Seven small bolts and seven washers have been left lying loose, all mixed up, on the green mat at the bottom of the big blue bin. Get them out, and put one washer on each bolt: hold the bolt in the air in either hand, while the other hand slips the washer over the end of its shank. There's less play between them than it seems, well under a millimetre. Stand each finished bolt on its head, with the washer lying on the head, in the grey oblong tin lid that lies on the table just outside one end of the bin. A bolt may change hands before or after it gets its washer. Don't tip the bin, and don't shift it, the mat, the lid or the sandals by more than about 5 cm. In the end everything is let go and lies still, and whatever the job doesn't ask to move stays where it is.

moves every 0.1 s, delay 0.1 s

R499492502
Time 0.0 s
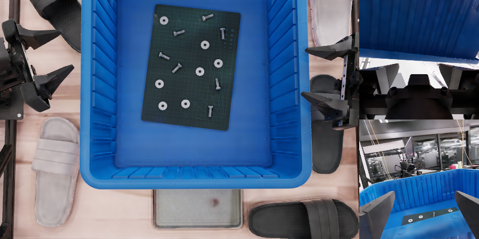C586 R550655282404483521519516597080 L441665296592507538461523589080

R498485504
R497485505504499494500
R496490505508499486500
R496493506508499482500
R496493506506498482500
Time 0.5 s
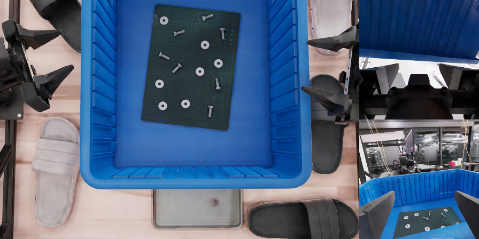C586 R549650284402494520520507598080 L441665296592507538461523589080

R496494507506498482500
R496494507506498481500
R496494507504498481500
R496494507503498481500
R496495507501498481500
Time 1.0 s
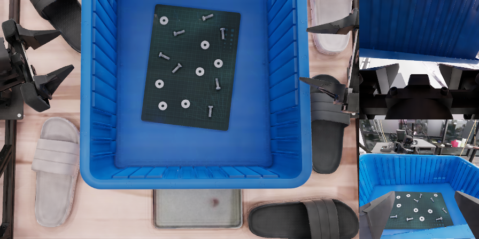C586 R547647288405524518517493598080 L441665296592507538461523589080

R496495507499498481500
R496495508496498481500
R496495507494498481500
R496494507492498482500
R495494507490499483500
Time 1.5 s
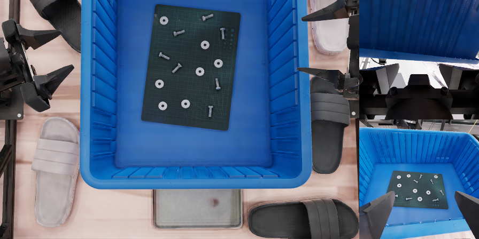C586 R545645292419558512511495599080 L441665296592507538461523589080

R497497505494500490500
R499499501498499497500
hold
hold
hold
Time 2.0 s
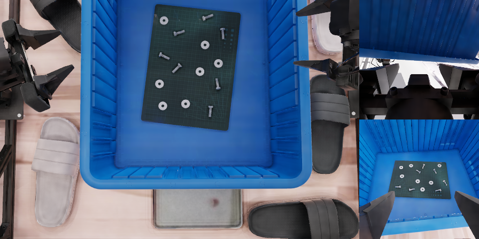C586 R544645293426567508510500600080 L441665296592507538461523589080

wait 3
L505486501500503506500
L510472501499506513500
L515470502502507515500
L518480502506507515500
L520485504507507515500
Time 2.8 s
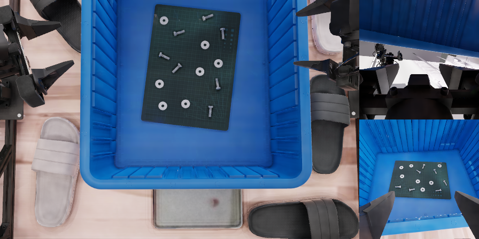C586 R544645293426566507510500600080 L446656296592523531465514593080

L522485503506508515500
L524485504504509515500
L525484504503510515500
L516491503502506509500
L506498500501502503500
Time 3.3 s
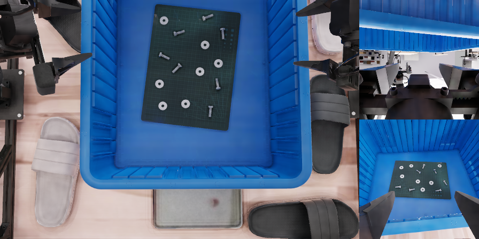C586 R544645293426566507510500600080 L456649298588542521477500597080

L500502499
hold
hold
L501502501
L505501502500500503500
L510502502501501508500
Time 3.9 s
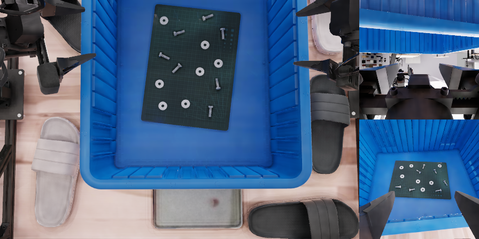C586 R544645293426566507510500600080 L457650298587544521477499597080

L515503503502502511500
L520505503502504513500
L525508505502504515500
L528511506502504518500
L530515506502505519500
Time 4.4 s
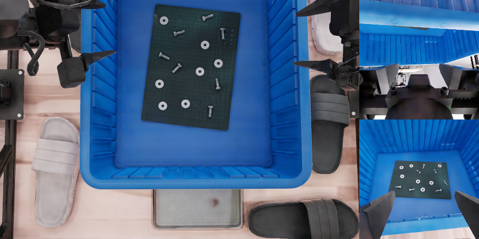C586 R544645293426566507510500600080 L468653300575563518484492598080

L532520506501506520500
L532524506501507520500
L531528505501507520500
L529531505501507519500
L527532504501507517500
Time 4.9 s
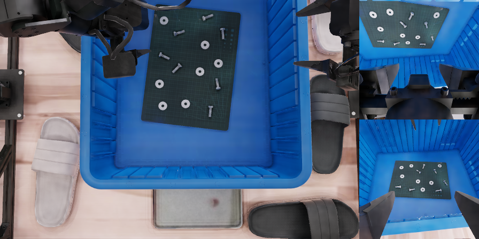C586 R544645293426566507510500600080 L482664303554584512497487599080

L522531504500506516500
L518529503500506514500
L514526502500505512500
L510521501500504509500
L505512500500502505500
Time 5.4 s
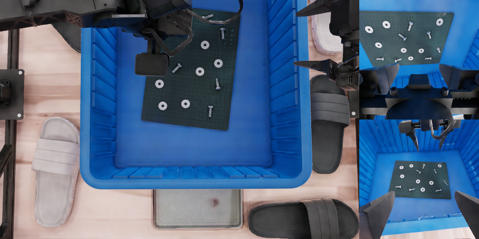C586 R544645293426566507510500600080 L491679305532594507510489599080

L502505500
hold
hold
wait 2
L497508502500503503500
L489530506501509510500
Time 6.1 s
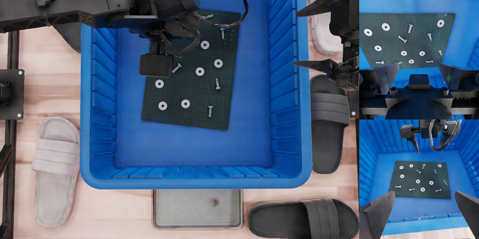C586 R544645293426566507510500600080 L492681305529595507513489599080

L479553510501516517500
L469565511500521521500
L468558509498520520500
L476539506498514514500
L490516502499506506500
